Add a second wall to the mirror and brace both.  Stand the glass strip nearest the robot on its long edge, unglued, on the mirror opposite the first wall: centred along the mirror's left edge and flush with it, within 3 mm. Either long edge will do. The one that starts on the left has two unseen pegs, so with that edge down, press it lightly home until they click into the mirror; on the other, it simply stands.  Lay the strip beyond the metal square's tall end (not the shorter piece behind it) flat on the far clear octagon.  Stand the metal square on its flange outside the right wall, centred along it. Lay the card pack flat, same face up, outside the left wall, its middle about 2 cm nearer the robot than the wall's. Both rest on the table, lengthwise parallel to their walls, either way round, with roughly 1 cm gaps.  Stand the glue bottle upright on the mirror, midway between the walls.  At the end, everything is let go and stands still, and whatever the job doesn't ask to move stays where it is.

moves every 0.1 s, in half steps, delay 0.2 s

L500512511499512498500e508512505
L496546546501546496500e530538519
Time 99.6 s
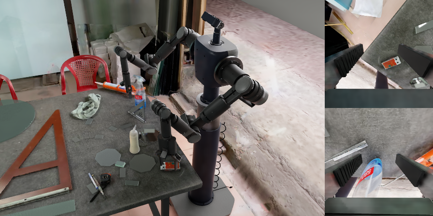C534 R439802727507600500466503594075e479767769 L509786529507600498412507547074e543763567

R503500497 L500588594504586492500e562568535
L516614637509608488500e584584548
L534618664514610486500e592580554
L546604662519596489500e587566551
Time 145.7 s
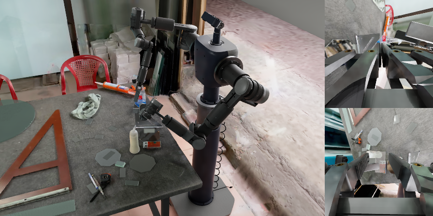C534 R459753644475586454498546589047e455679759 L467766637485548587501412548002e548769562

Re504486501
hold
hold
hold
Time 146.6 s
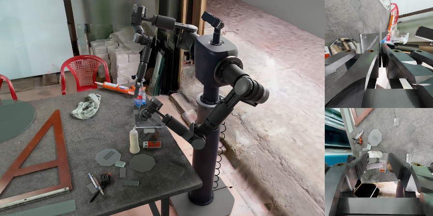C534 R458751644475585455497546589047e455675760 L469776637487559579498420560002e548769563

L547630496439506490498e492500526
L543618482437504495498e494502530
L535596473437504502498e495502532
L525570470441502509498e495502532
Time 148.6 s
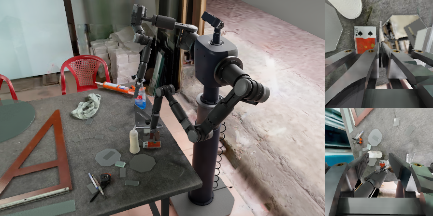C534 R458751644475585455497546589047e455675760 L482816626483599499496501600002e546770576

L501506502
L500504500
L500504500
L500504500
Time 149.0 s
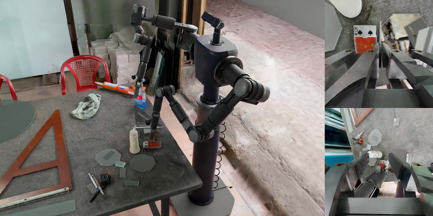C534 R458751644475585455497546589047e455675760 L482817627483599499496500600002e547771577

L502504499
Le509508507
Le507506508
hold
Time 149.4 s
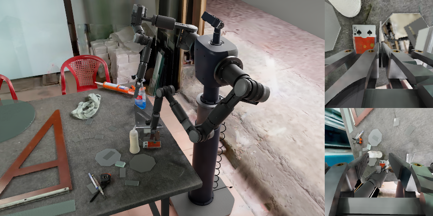C534 R458751644475585455497546589047e455675760 L482818627483599499496500600002e547771578

hold
hold
L498502501
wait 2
L500502500
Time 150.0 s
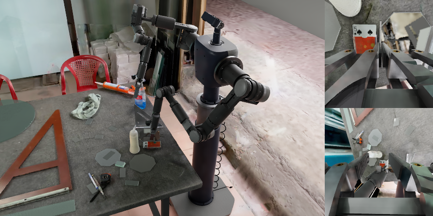C534 R458751644475585455497546589047e455675760 L482818627483599499496500600002e548772578

hold
L500502500
L500504500
L499504498
L499504498
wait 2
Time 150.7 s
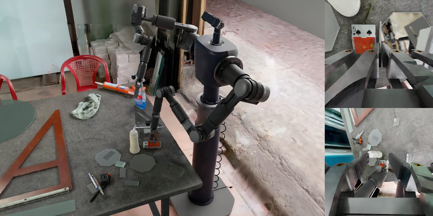C534 R458751644475585455497546589047e455675760 L482819627483599500496500600002e548772578

L500500500
L500498500
L502496499
hold
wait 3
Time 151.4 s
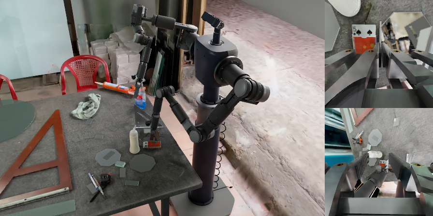C534 R458751644475585455497546589047e455675760 L482819627483599499496500600002e548772578

L500500500500500500520
L500500500500500500520
L500500500500500500517
L500500500500500500505
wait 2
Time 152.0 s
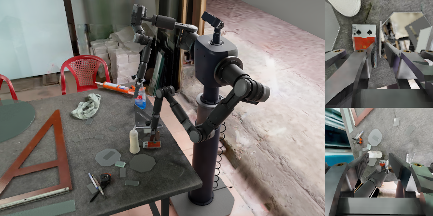C534 R458751644475585455497546589047e455675760 L482819627483599499496500600020e548772578

hold
L499470498500500500508
L498440494500502500508
L492450495501504502521
L491474493501506502518
L496486489500506500527
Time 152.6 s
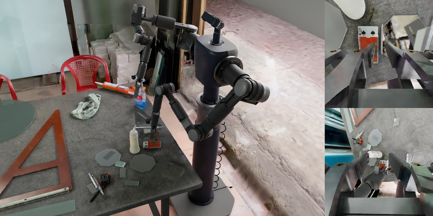C534 R458751644475585455497546589047e455675760 L482811626483599499498500600032e546770579

L496488489500504500518
L496490489500504500527
L496490489500506500518
L497494491500502500512e492492484
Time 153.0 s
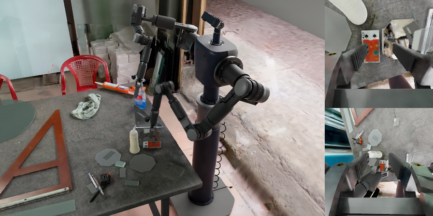C534 R458751644475585455497546589047e455675760 L481809624484599500502500600062e544768577

L499498496e496494489
L497498497
hold
hold
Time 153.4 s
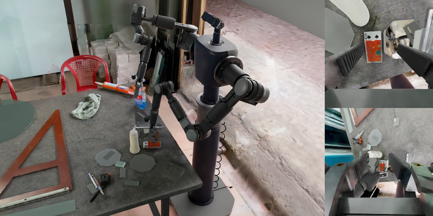C534 R458751644475585455497546589047e455675760 L481808623484599500503500600072e543767574

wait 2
L493486475500506500500e494492483
L476452423499516498500e478470446
L465420385499522498500e467450421
L466424402499516503500e474456433
L481462454e488478468
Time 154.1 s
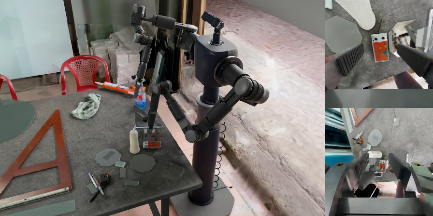C534 R458751644475585455497546589047e455675760 L478799610486599502515500599072e541763568

L493490488
L499498498
hold
hold
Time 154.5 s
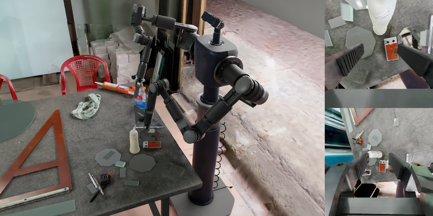C534 R458751644475585455497546589047e455675760 L475794604484599502517500599072e538759561

L478508504503500508500e505504496
L426518514507498525500e513514489
L395522517507498536500e519518487
L418518509501500527500e516514490
L470512500500502511500e507506495
L498504501
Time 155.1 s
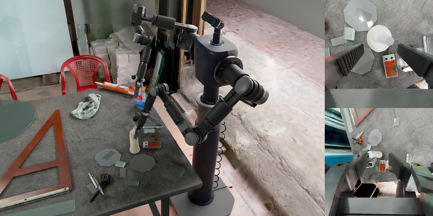C534 R458751644475585455497546589047e455675760 L459796607465594507516499599072e540761560

hold
hold
hold
L499500498500500500494
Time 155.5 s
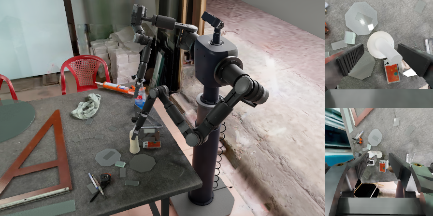C534 R458751644475585455497546589047e455675760 L457797607463593507517500599072e541762559

L500500500500500500494
L500500500500500500488
L500500500500500500488
L500500500500500500488
L500500500500500500488
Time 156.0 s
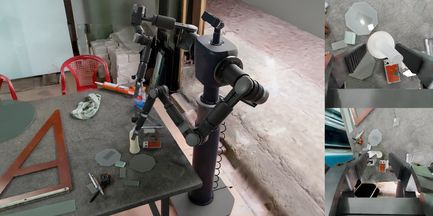C534 R458751644475585455497546589047e455675760 L457797607463593507517500599061e541762559

L500500500500500500488
L500500500500500500488
L500500500500500500488
L500500500500500500488
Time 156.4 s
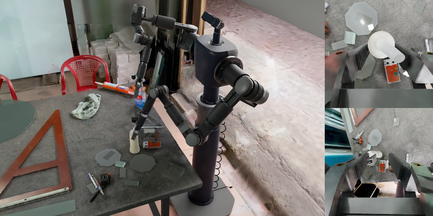C534 R458751644475585455497546589047e455675760 L457797607463593507517500599048e541762559

L500500500500500500494
L500500500500500500494
L508464516500502500494
L518428532500504500504
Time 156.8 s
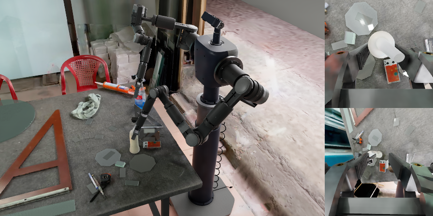C534 R458751644475585455497546589047e455675760 L457797607463593507517500599048e540761560

L524418553501508502500
L531424568501510502500
L535428572501512502500
L535428572501512502500e465456532
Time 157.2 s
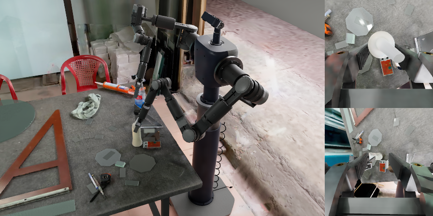C534 R458751644475585455497546589047e455675760 L463783615464593507521500598048e535756565

L535428572501512502500e463450528
L533428567501512502500
L519456542501508502500
L503486514
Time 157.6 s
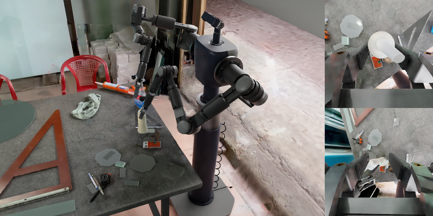C534 R458751644475585455497546589047e455675760 L471769630465593511529500596048e530750571

hold
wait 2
L505536513e514524510
L520612544499498498500e549578529
L545664571e582614545
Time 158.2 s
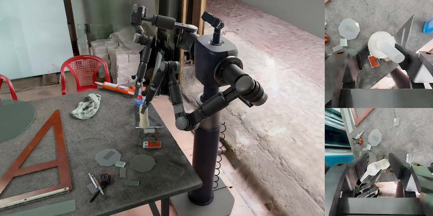C534 R458751644475585455497546589047e455675760 L471768633464593512531500595048e530749575

L552638566e576594538
L534564535e538544518
L512516509
hold
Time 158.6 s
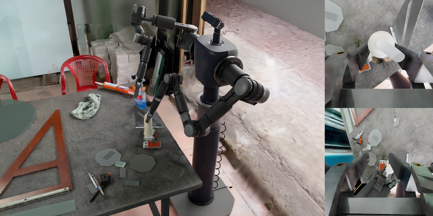C534 R458751644475585455497546589047e455675760 L478795644466593510530500595048e541765581

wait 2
L500502500
L500502500
L500504500
L500506500
L500506500
L500506500
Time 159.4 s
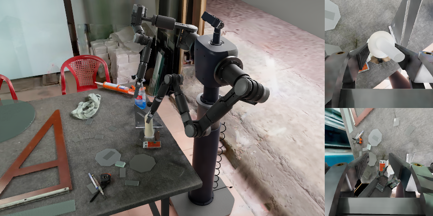C534 R458751644475585455497546589047e455675760 L478794644465593511530500595048e542766582

L500504500
L500504500e509510507
Le512510509
L501504504
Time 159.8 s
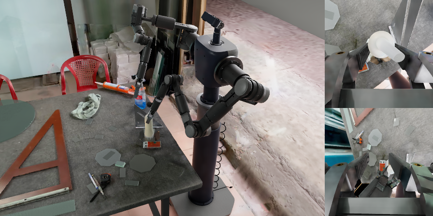C534 R458751644475585455497546589047e455675760 L478796644465593511530500595048e542766582

L501504502
hold
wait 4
L500500500500500500527
L500500500500500500527
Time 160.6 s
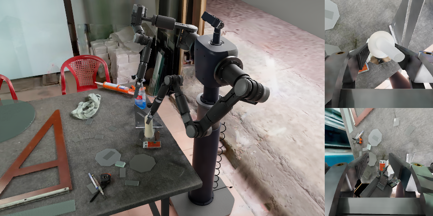C534 R458751644475585455497546589047e455675760 L478796644465593511530500595048e543767583

L500500500500500500520
L500500500500500500506
hold
hold
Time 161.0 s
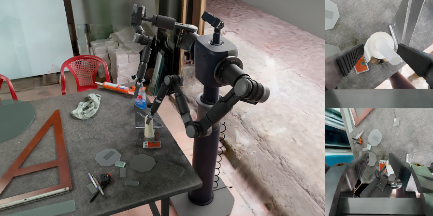C534 R458751644475585455497546589047e455675760 L478796644465593511530500595072e543767584

hold
L526472490497500491500
L555444482492500479500
L551428477494502479500
L544426474496502478500
L536428457492500477500
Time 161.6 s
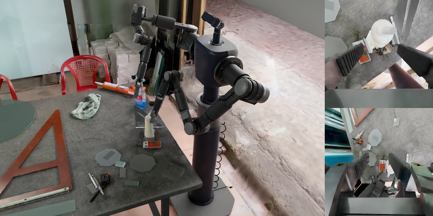C534 R458751644475585455497546589047e455675760 L488788641478597507531500595072e538761585

L531426446490500478500
L514454467494500489500
L497484492e489482487
hold
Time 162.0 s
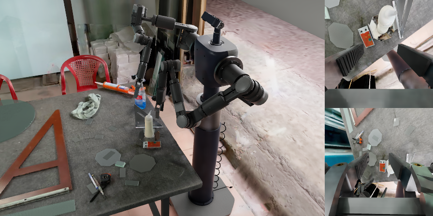C534 R458751644475585455497546589047e455675760 L494775632492600502531500595072e530750583

hold
hold
hold
hold
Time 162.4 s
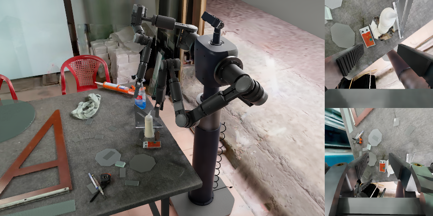C534 R458751644475585455497546589047e455675760 L495775632492600502531500595072e528748582

hold
hold
hold
hold
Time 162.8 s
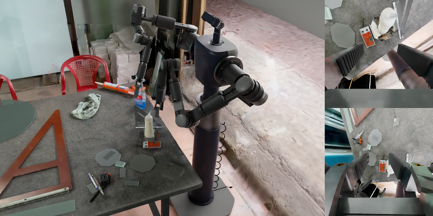C534 R458751644475585455497546589047e455675760 L495775632492600502531500595072e528748582

hold
hold
hold
hold
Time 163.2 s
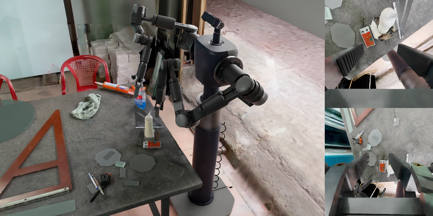C534 R458751644475585455497546589047e455675760 L495775632492600502531500595072e528748582

hold
hold
hold
hold
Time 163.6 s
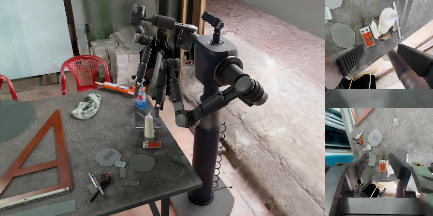C534 R458751644475585455497546589047e455675760 L495775632492600502531500595072e528748582

done
